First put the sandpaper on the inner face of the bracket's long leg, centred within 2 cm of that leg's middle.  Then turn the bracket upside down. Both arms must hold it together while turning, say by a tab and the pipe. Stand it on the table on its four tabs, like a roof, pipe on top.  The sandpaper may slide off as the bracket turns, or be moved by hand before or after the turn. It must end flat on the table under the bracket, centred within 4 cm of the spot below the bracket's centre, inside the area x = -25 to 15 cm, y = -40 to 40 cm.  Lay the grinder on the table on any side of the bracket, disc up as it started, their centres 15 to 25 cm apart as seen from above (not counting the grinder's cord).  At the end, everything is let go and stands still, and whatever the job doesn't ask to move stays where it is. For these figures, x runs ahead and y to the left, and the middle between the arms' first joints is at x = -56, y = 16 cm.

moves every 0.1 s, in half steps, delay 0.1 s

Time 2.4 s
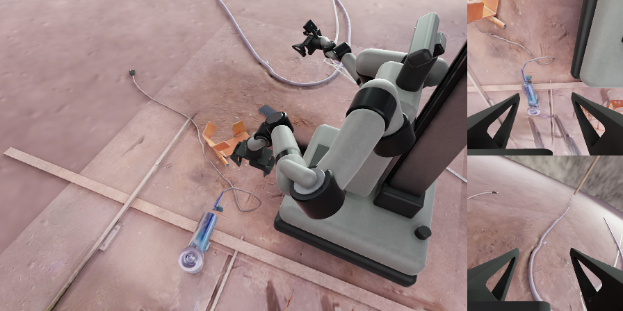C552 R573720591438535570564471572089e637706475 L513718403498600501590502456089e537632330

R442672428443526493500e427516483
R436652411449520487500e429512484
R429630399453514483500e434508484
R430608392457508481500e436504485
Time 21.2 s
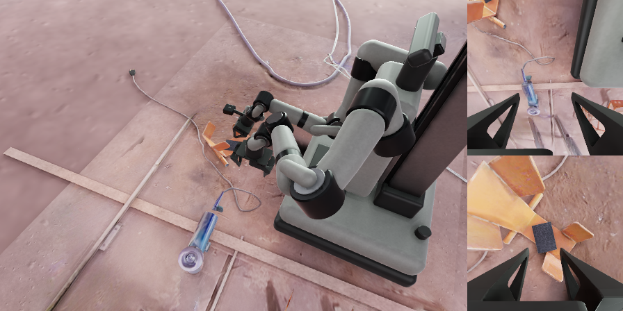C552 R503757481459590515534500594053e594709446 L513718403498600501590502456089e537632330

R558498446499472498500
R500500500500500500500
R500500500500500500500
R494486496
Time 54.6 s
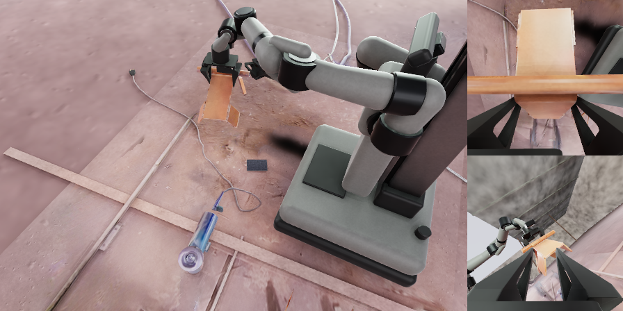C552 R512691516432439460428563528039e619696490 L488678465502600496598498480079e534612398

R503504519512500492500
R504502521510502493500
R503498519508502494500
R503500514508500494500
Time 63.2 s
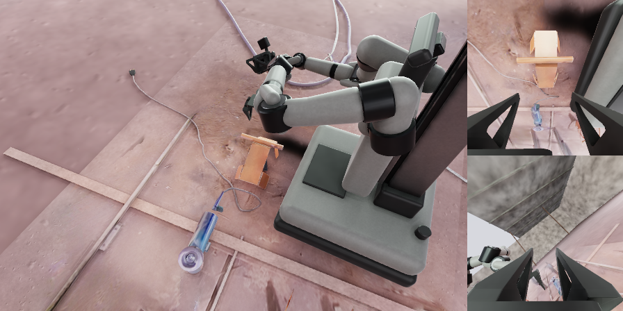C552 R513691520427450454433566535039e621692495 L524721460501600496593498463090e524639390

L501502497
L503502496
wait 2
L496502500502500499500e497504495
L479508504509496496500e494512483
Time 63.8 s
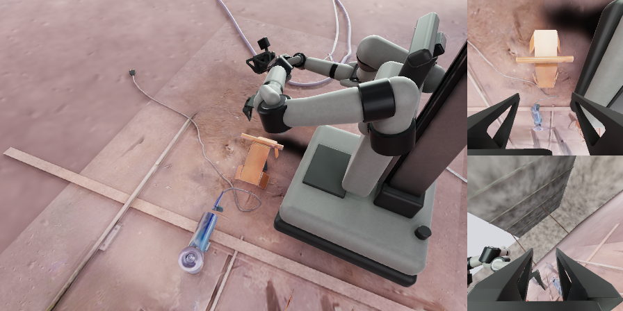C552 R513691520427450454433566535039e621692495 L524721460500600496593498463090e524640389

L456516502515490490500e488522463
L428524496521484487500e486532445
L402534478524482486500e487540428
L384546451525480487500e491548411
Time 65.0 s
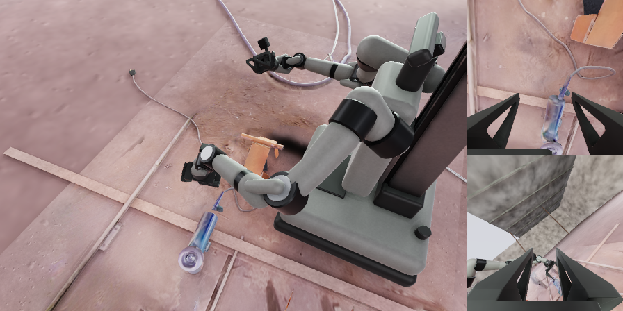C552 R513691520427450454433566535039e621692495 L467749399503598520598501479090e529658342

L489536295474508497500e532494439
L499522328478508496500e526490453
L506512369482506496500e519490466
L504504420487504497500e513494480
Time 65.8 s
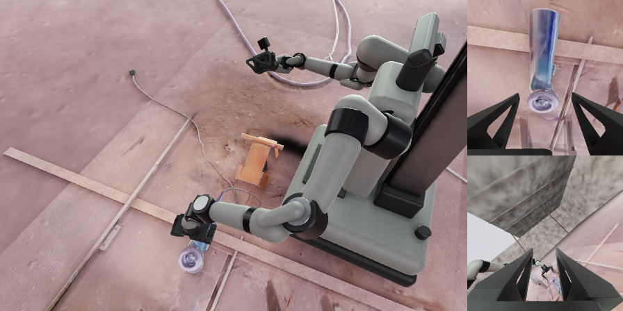C552 R513691520427450454433566535039e621692495 L466755359505600502596496474090e535656329

hold
hold
hold
hold
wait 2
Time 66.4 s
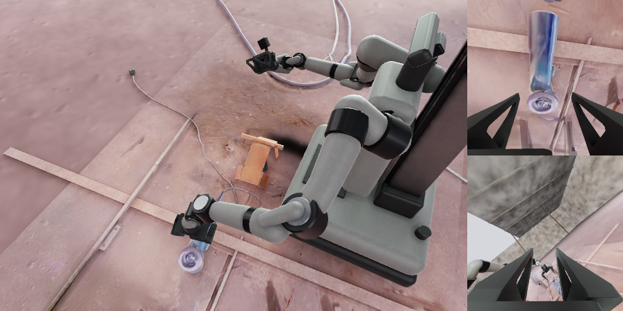C552 R513691520427450454433566535039e621692495 L466755359505600502596495474090e535657329

hold
L499508503
L498516505
L497520508
L499522507499502503500
L499522507
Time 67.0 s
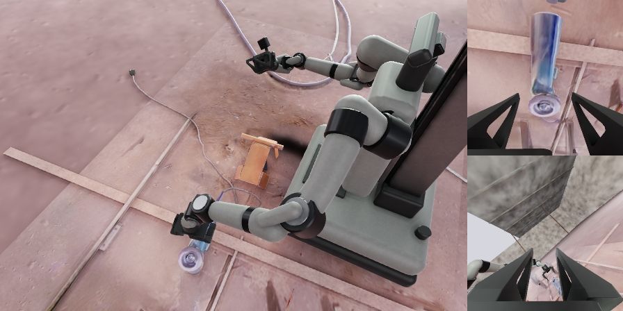C552 R513691520427450454433566535039e621692495 L465757361505600502596496473090e534658331

L498520505
L496514504
L495514503
L496518500
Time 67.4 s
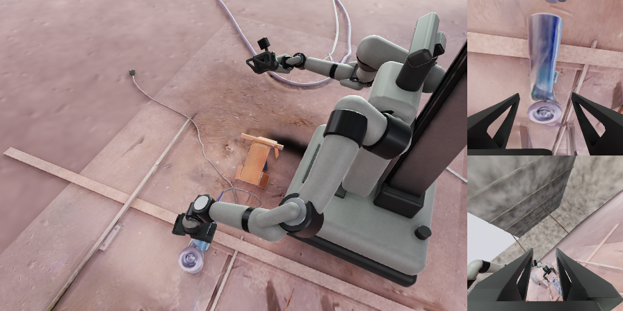C552 R513691520427450454433566535039e621692495 L465760362506600502596495473090e534661332

L497522499
L499524503
L496522502
L496522502
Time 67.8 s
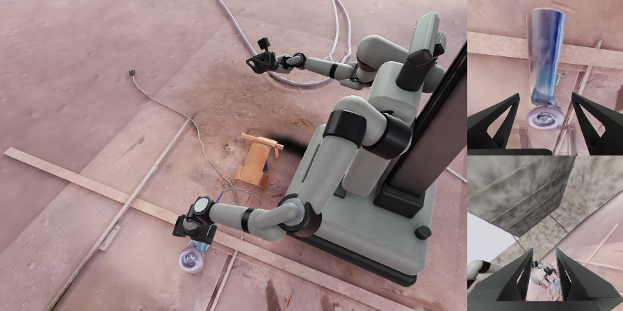C552 R513691520427450454433566535039e621692495 L465764363506600502596495473090e534664334

L497516499
L498516501
L496518497
L497522499
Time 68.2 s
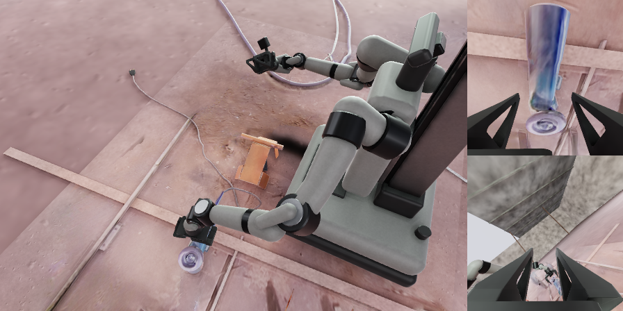C552 R513691520427450454433566535039e621692495 L465767363505600502596495473090e534666335

L500524500
L498522501
L498522501
L497514499
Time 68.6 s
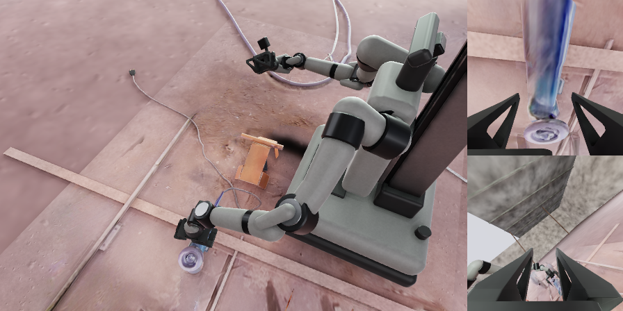C552 R513691520427450454433566535039e621692495 L465771363505600502596495473090e534669337

L498516501
L496518500
L497520499
L500520500
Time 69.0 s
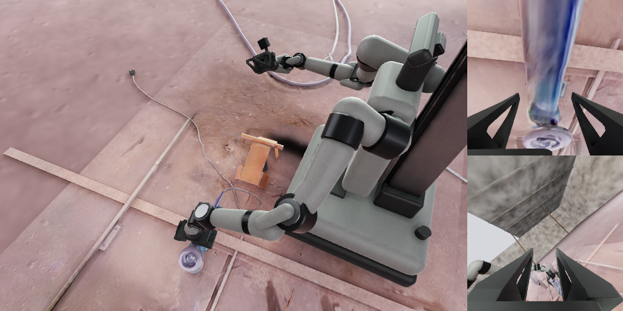C552 R513691520427450454433566535039e621692495 L465774363505600502596495473090e534671339

L497518499
L497514499
L498514501
L498514501
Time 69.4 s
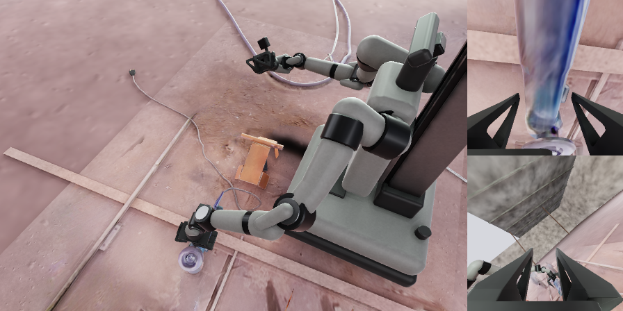C552 R513691520427450454433566535039e621692495 L466776363505600502596495473090e534673340

L497512499
L497506499500500504460
L496502497500500504460
L498502496499500503460
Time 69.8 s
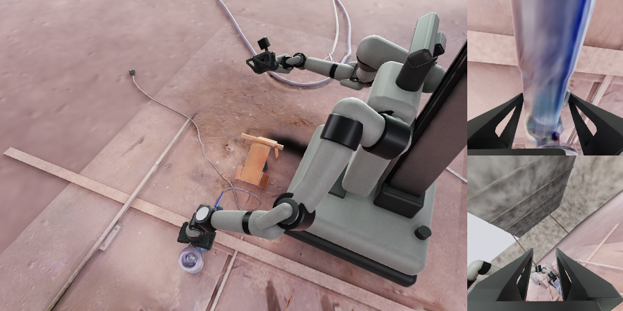C552 R513691520427450454433566535039e621692495 L465778364504600503596497473066e534674341

L502502499500500500460
L502502499500500500460
L501502497500500500460
hold
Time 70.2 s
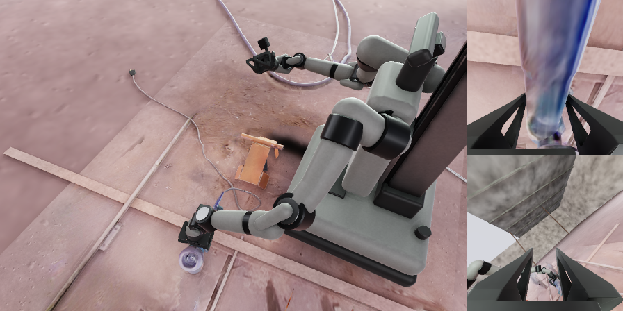C552 R513691520427450454433566535039e621692495 L465778364504600503596497473066e534674341

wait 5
L502490499
L502478499
L497460499
L493450499
L482430500
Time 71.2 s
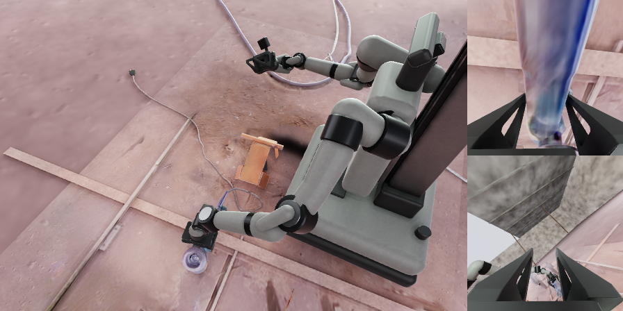C552 R513691520427450454433566535039e621692495 L470778363507600502596494471066e535672338

L464408500500498509490
L453380499499498512490
L444362499500498513490
L444392499500498513490
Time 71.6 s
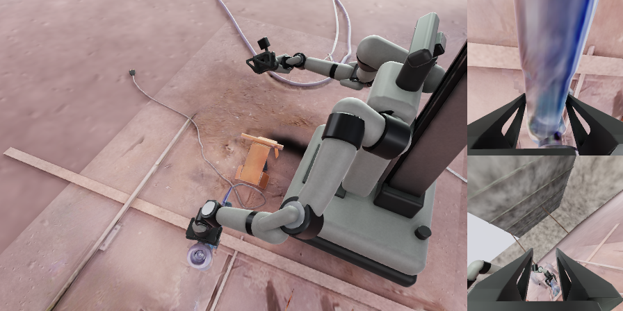C552 R513691520427450454433566535039e621692495 L473768364510600502595491471066e535665333

L449432496499498512490
L464462500500498509490
L470468502501498506490
L466464504502498508490
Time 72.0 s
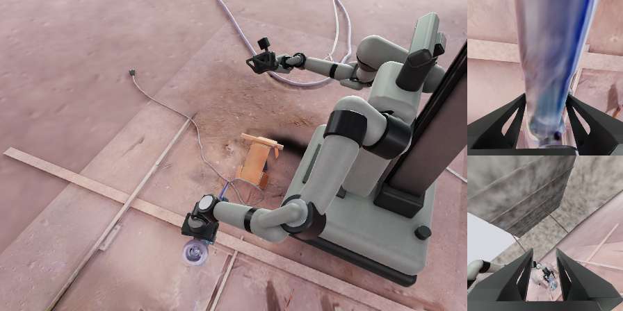C552 R513691520427450454433566535039e621692495 L471762363508600502596493472066e535660331

L462460504502498508490
L463462503501498511490
L471472501502498508490
L487488500
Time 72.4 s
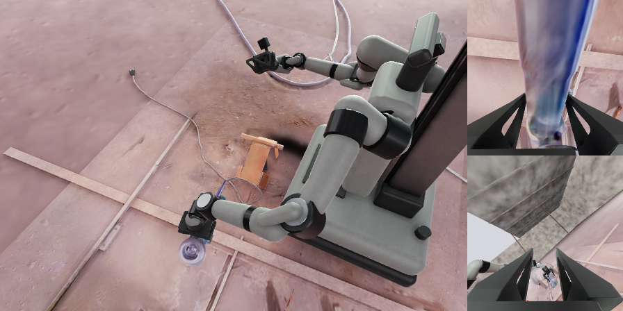C552 R513691520427450454433566535039e621692495 L467758363505600502596495472066e535659331

hold
L503504501
L503504501
L504504503
L502506508e498506505
L498516523500496500490e494516514
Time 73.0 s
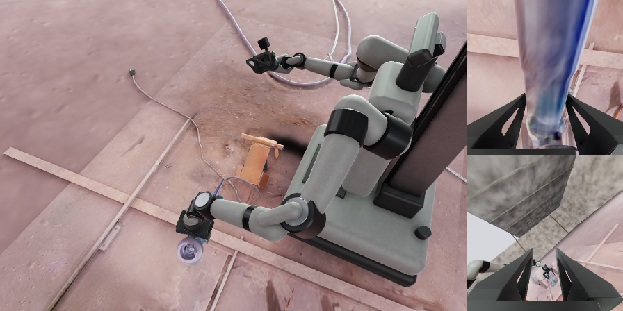C552 R513691520427450454433566535039e621692495 L466757363505600502596496473066e534659331

L496530551501490502490e487532533
L495542579501484502490e482544549
L496546607503484501490e479552566
L498544631504484503490e479554582
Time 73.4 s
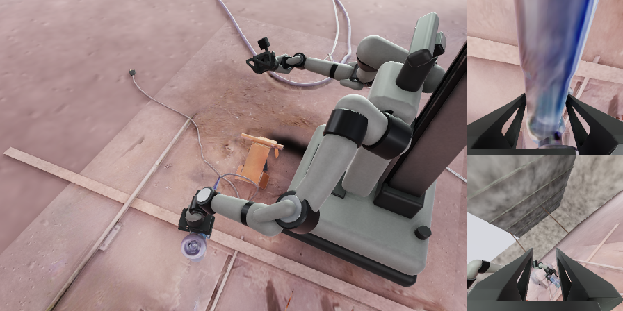C552 R513691520427450454433566535039e621692495 L466766373505600501599495485066e532666340

L508538650504484503490e480550595
L518532661501484502490e484546606
L527522665498486501490e488538615
L533508665496488502490e493528615
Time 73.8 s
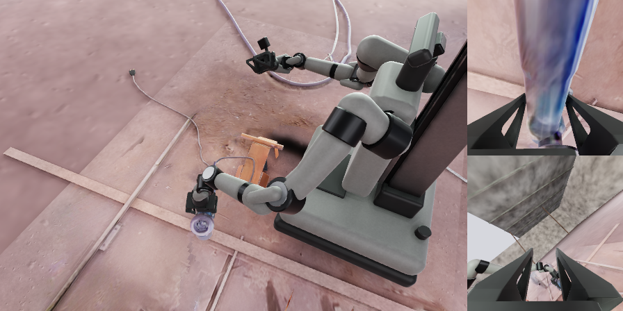C552 R513691520427450454433566535039e621692495 L470774399505600501600495500066e529675358

L538494657495492503490e498518613
L538484644496494504490e503508604
L535480623496496504490e505502587
L529480593e506498566
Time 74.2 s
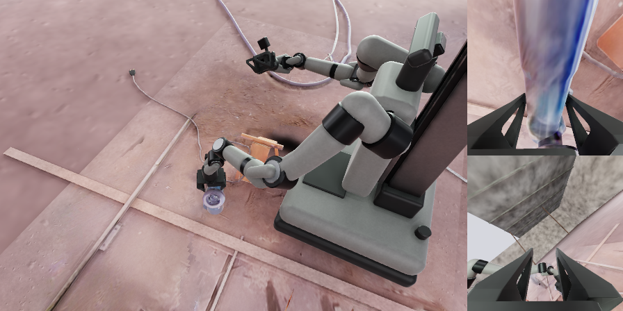C552 R513691520427450454433566535039e621692495 L477774422505600497600496507066e529679374

L519484560498502505490e504496540
L507490532e501498520
L501494511
L499494507
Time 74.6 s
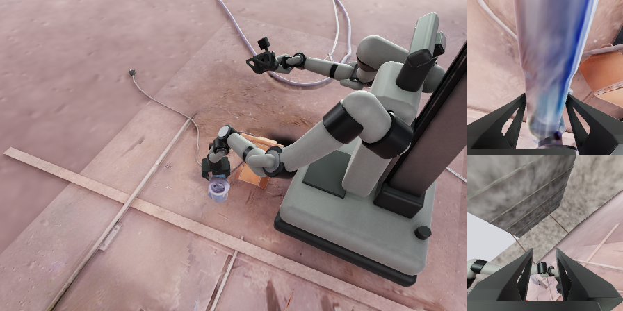C552 R513691520427450454433566535039e621692495 L480773430503600496600497508066e530679382

L501494511
L502494517
L502494517
L504494516
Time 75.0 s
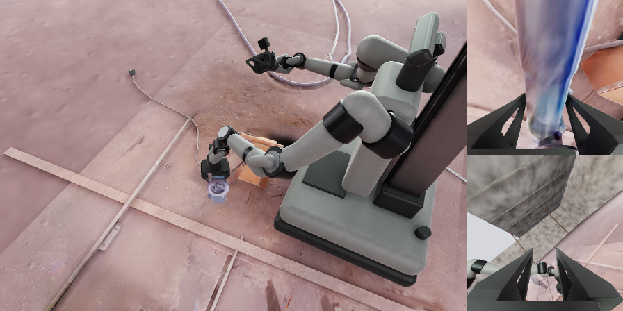C552 R513691520427450454433566535039e621692495 L479772430503600495600498508066e530679382

L504496513
L502496508
L499498503
hold
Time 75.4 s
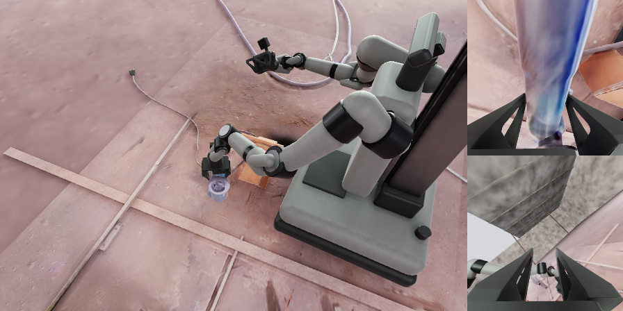C552 R513691520427450454433566535039e621692495 L480772431502600496600498507066e530679382

hold
L498504501
L500510500
L500510500
L500512500
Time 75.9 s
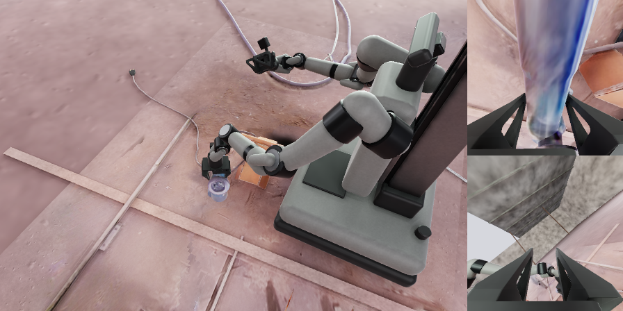C552 R513691520427450454433566535039e621692495 L480772431502600495600498507066e530679383

L499516498
L501516497
L501516497
L502516499
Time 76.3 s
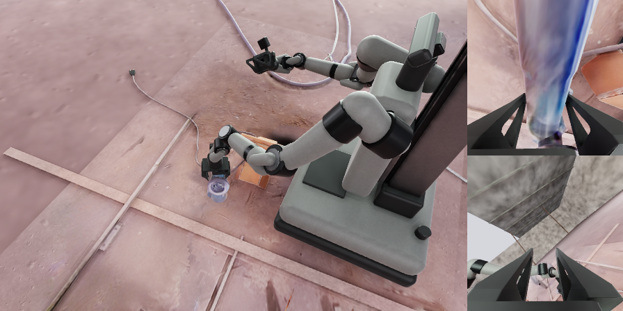C552 R513691520427450454433566535039e621692495 L479774431502600495600499507066e530679384

L502514499
L504514500
L502516499
L502518499
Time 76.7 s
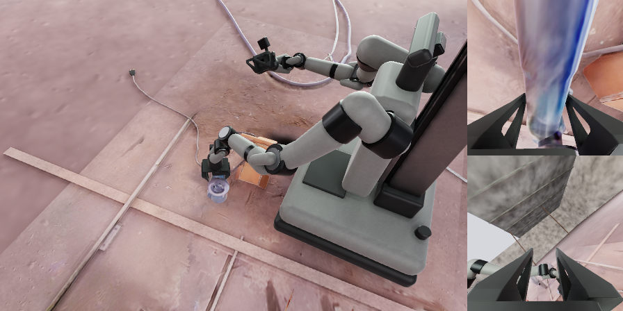C552 R513691520427450454433566535039e621692495 L479776432502600495600499507066e531680385

L504516498
L504516498
L504516498
L504516498
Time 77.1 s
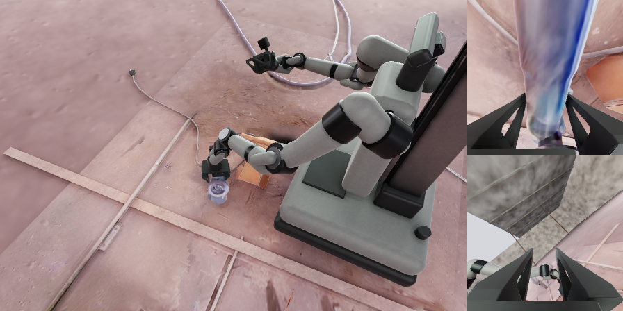C552 R513691520427450454433566535039e621692495 L479777432502600495600499507066e531680387

L504516498
L504516498
L504518498
L505520497
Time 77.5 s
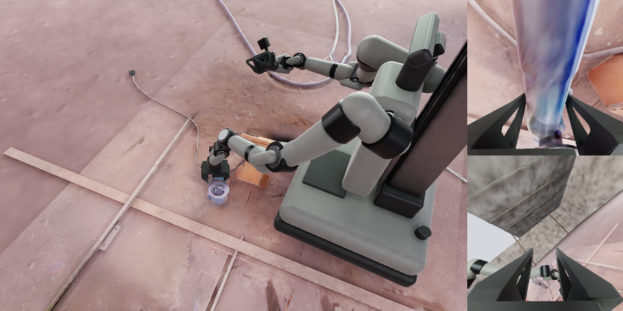C552 R513691520427450454433566535039e621692495 L479779432502600495600499508066e532680388

L507522496
L508526494
L500500500500500500490
L500500500
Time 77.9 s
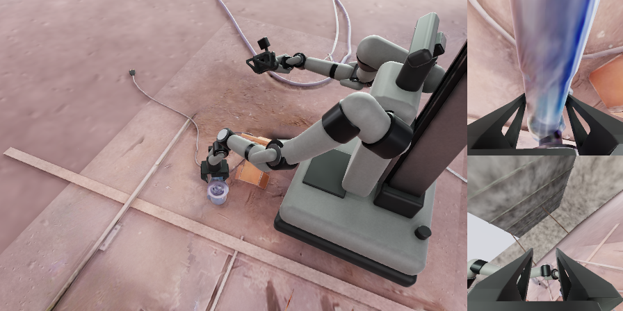C552 R513691520427450454433566535039e621692495 L478779433502600496600499509066e532680390

hold
L502504499
L502504499
L502504499500500500526
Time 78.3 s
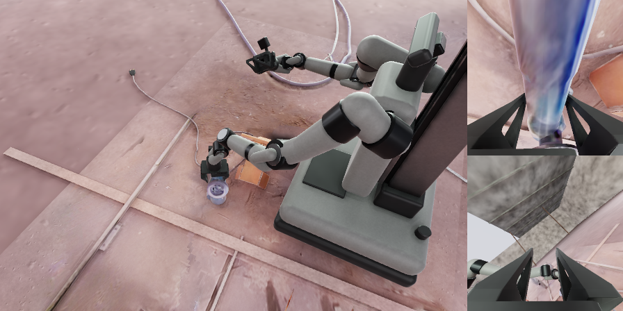C552 R513691520427450454433566535039e621692495 L478779433501600495600499508065e532680390

L502504499500500500526
L504504498500500500524
L520522486499498494505
L521528480496498493500
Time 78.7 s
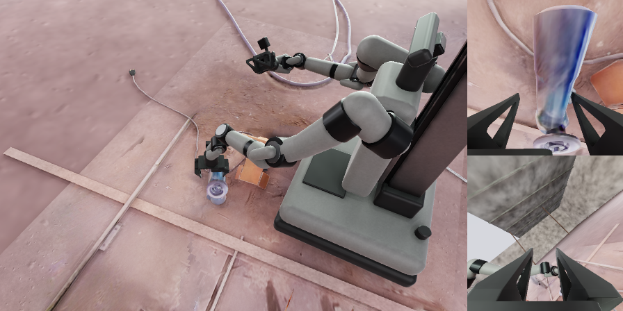C552 R513691520427450454433566535039e621692495 L475775436498600497600502507090e531678391

L517520485
L509510491
L502482499
L502460504
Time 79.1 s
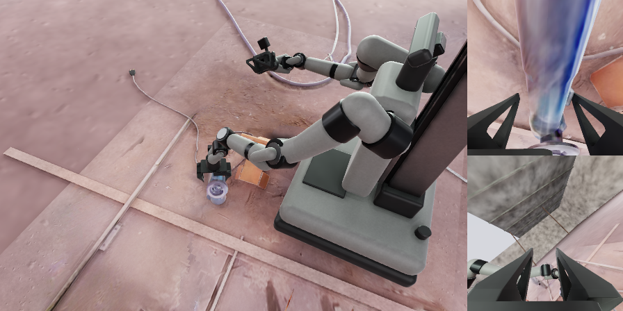C552 R513691520427450454433566535039e621692495 L477778434500600496600500508090e531679390

L501440497
L493426490
L492412488
L494404492
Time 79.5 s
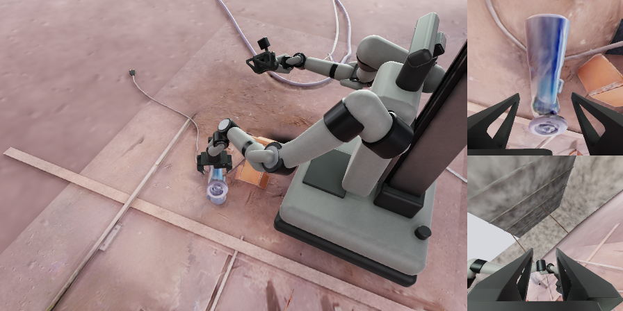C552 R513691520427450454433566535039e621692495 L478766435501600497600500507090e529676383

L494440492
L494478492
L502502490
L506508490
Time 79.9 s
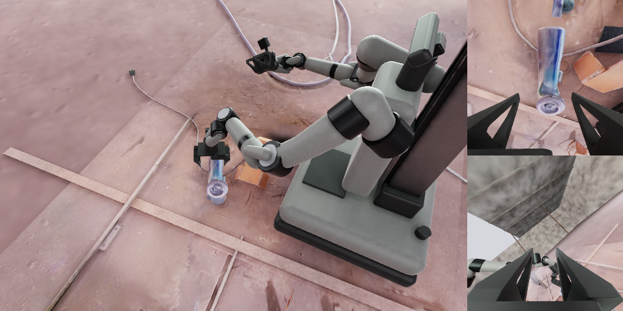C552 R513691520427450454433566535039e621692495 L476754435499600497600501507090e526670379

L506506495
L506506495
L506504495
L503502496
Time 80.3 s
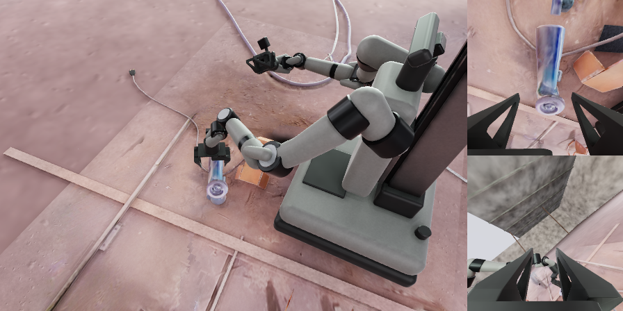C552 R513691520427450454433566535039e621692495 L477755435500600497600500508090e526671379

hold
hold
hold
hold
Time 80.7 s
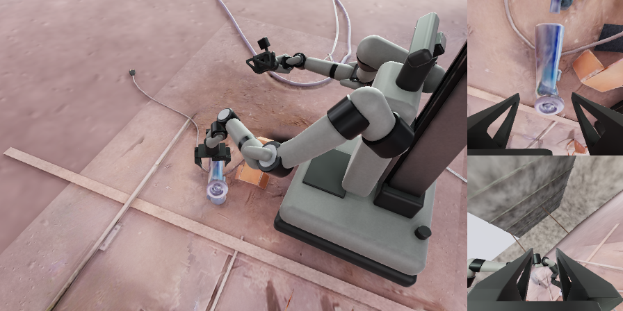C552 R513691520427450454433566535039e621692495 L477755434500600496600500508090e526671379

hold
hold
hold
hold
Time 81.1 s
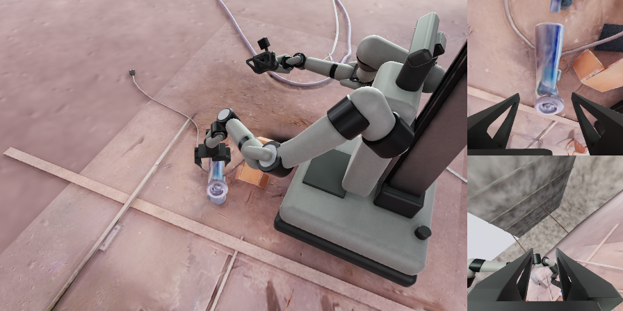C552 R513691520427450454433566535039e621692495 L477755434500600496600500508090e526671379

hold
hold
hold
hold
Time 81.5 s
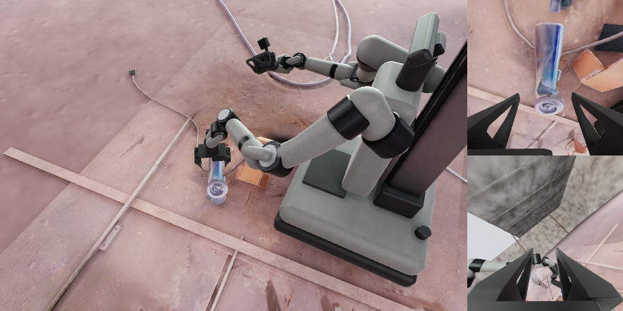C552 R513691520427450454433566535039e621692495 L477755434500600496600500508090e526671379

hold
hold
hold
hold
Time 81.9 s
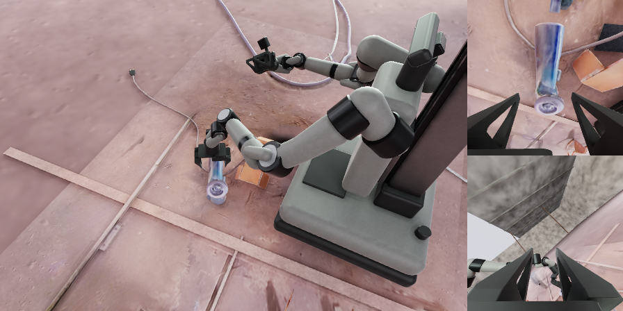C552 R513691520427450454433566535039e621692495 L477755434500600496600500508090e526671379

done
